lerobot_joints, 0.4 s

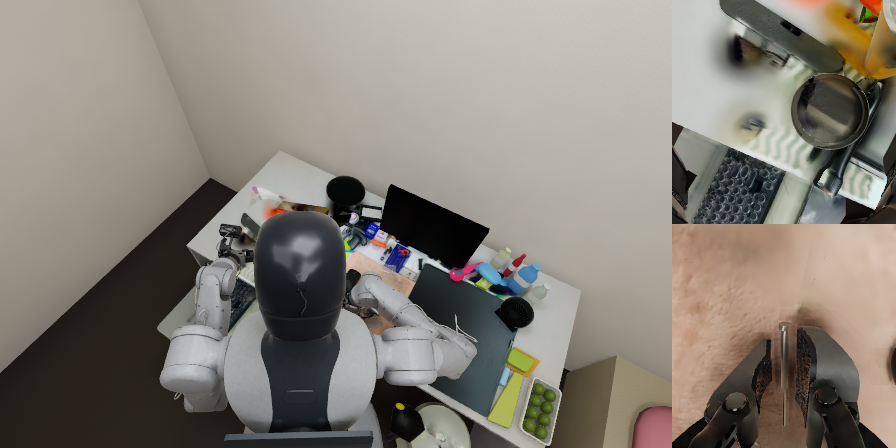R joints -70 -46 45 -110 -56 -34 66, 287 -122 14, 5 35 -94, 99 -14 0, 14. L joints 89 -84 -92 -126 79 -7 -64, 458 241 216, 80 -12 -58, -16 -99 -2, 121. Camera -194 -49 1342, 55 -4 -83, -3 -100 2
{"right_j1.pos": -69.7, "right_j2.pos": -46.5, "right_j3.pos": 44.6, "right_j4.pos": -109.8, "right_j5.pos": -55.7, "right_j6.pos": -34.5, "right_j7.pos": 65.8, "right_grip.pos": 12, "left_j1.pos": 88.7, "left_j2.pos": -83.6, "left_j3.pos": -92.3, "left_j4.pos": -126.1, "left_j5.pos": 78.6, "left_j6.pos": -6.7, "left_j7.pos": -63.5, "left_grip.pos": 100}

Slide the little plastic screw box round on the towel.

{"right_j1.pos": -69.5, "right_j2.pos": -42.8, "right_j3.pos": 46.3, "right_j4.pos": -114.0, "right_j5.pos": -51.4, "right_j6.pos": -35.4, "right_j7.pos": 68.1, "right_grip.pos": 41, "left_j1.pos": 88.7, "left_j2.pos": -83.6, "left_j3.pos": -92.3, "left_j4.pos": -126.1, "left_j5.pos": 78.6, "left_j6.pos": -6.7, "left_j7.pos": -63.5, "left_grip.pos": 100}
